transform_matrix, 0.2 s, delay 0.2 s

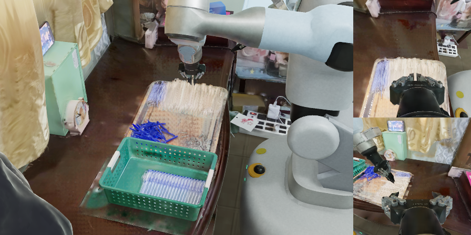R 299 -322 163, 78 23 -58, 29 -96 1, 104. L 401 -173 71, 3 -43 -90, -100 -7 1, 9. Camera 183 1083 954, 17 -76 -63, -98 -22 0
right matrix: 0.551 0.291 0.782 0.299 0.178 -0.957 0.230 -0.322 0.815 0.012 -0.579 0.163; gripper: 0.104
left matrix: 0.069 -0.997 0.026 0.401 -0.898 -0.073 -0.433 -0.173 0.434 0.006 -0.901 0.071; gripper: 0.009

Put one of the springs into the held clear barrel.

left matrix: 0.064 -0.998 0.022 0.402 -0.896 -0.067 -0.440 -0.173 0.440 0.008 -0.898 0.083; gripper: 0.000
